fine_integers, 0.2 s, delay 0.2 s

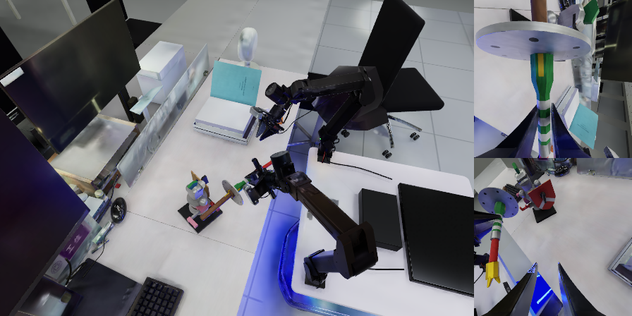R 299 -131 202, 42 63 -66, 60 -73 -32, 31. L 299 86 196, 77 -17 -62, 55 -31 77, 18. Camera 201 627 1023, 16 -60 -79, -97 -26 0
29921,-13137,20160,-23608,-6592,-8426,3118,29867,8599,19606,19803,12991,8011,1780

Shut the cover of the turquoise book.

31327,-23409,21003,-23396,-2474,-11420,1411,31235,6509,16593,20627,13397,7893,0
